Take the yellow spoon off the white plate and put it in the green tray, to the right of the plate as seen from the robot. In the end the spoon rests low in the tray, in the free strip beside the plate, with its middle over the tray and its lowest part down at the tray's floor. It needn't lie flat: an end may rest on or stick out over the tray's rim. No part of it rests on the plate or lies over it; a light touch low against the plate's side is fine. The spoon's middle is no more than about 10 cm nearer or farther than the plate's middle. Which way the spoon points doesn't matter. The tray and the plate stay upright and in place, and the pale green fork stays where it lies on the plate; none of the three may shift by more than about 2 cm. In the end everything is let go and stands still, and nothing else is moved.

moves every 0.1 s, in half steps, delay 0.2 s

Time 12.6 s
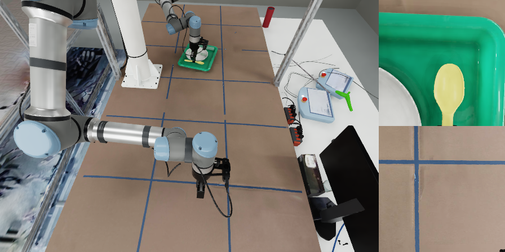C555 R511705315499600492494492401087 L510740571500600499471500404014

L498516496
L498514496
L498514498
L496512498
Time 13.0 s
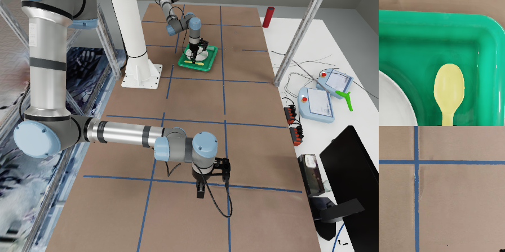C555 R511705315499600492494492401087 L510742570500600499471500404014

L496512498
L496512500
L496512500
L498512500
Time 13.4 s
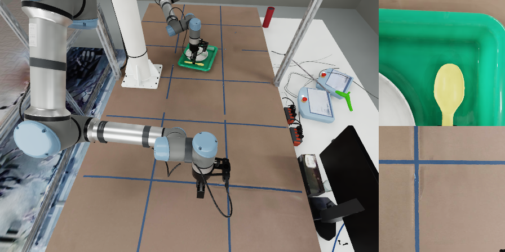C555 R511705315499600492494492401087 L510743570500600499471500404014

L498512500
L498512500
L496512500
L496512500
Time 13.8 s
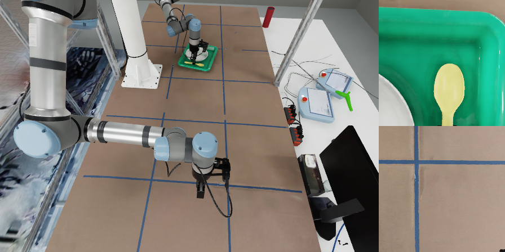C555 R511705315499600492494492401087 L510744570500600499471500404014

L496512498
L496512500
L496510500
L496506500
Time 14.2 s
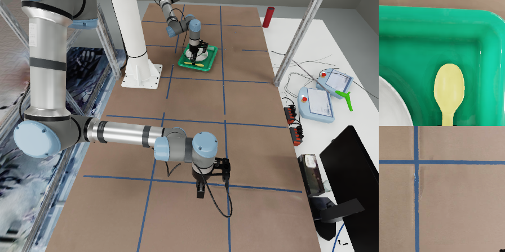C555 R511705315499600492494492401087 L510745570500600499471500404014

L498506500
L498504500
L498504500
hold
hold
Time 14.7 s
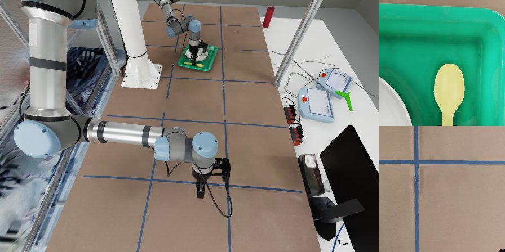C555 R511705315499600492494492401087 L509746570500600499471500404014

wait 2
L500498500500500500519
L500498500500500500519
L500492500500500500519
L500488500500500500519
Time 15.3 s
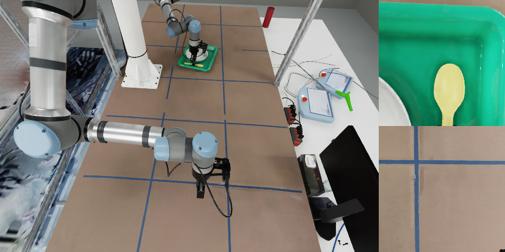C555 R511705315499600492494492401087 L509746570500600500471500404014

L500476500500500500512
L500464498
L502456500
L504450502
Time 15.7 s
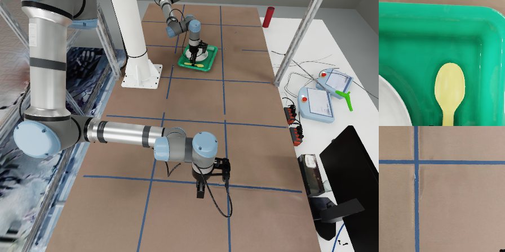C555 R511705315499600492494492401087 L509745570500600500471500404033

L504448502
L504448502
L504448502
L504446502
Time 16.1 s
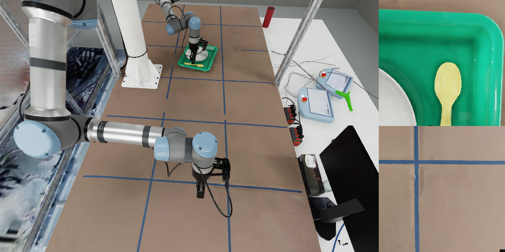C555 R511705315499600492494492401087 L509740570500600500471500404033

L504446502
L504446502
L504458502
L504470500
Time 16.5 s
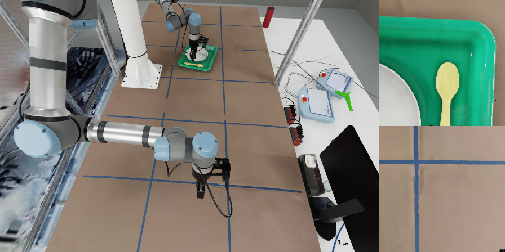C555 R511705315499600492494492401087 L509735570500600500471500404033

L504480500
L504488500
L504492500
L504494500
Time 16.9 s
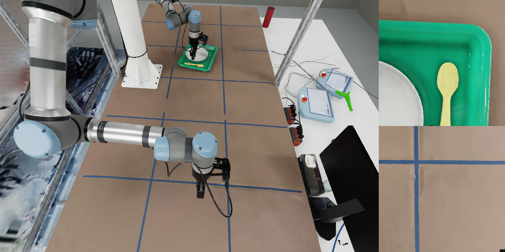C555 R511705315499600492494492401087 L509730570500600500471500404033

L504496500
L502496500
hold
hold
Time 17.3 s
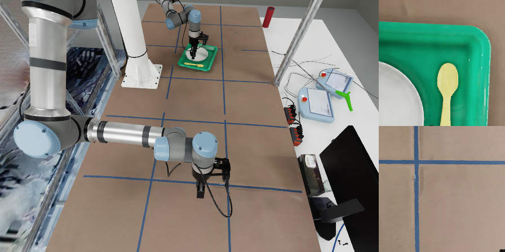C555 R511705315499600492494492401087 L509730570500600500471500404033

hold
hold
hold
hold
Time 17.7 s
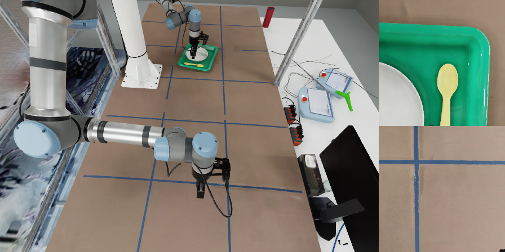C555 R511705315499600492494492401087 L509729570500600500471500404033

hold
hold
hold
hold
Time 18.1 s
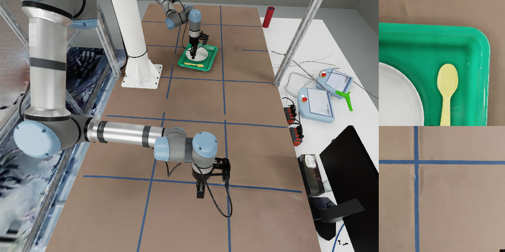C555 R511705315499600492494492401087 L509729570500600500471500404033

hold
hold
hold
hold
